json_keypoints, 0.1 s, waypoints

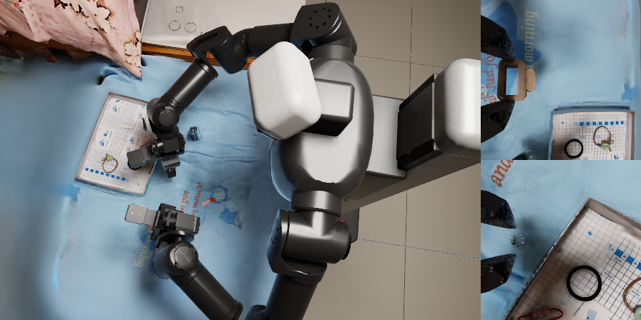R 449 21 61, 20 9 -98, 49 -87 2, 36. L 413 226 190, 48 -3 -88, -6 -100 0, 55. Camera 137 279 1263, 4 -26 -96, -99 -16 0
{"right": {"points": [424.6, 10.3, 177.7, 435.1, 45.5, 60.0, 462.3, -3.4, 61.1]}, "left": {"points": [355.2, 230.1, 295.6, 410.7, 189.0, 190.5, 415.2, 263.9, 190.4]}}

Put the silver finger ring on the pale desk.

{"right": {"points": [424.8, 10.5, 173.0, 435.7, 46.2, 55.7, 462.9, -2.2, 56.6]}, "left": {"points": [355.1, 228.8, 295.4, 412.4, 208.9, 190.5, 414.1, 242.7, 190.5]}}
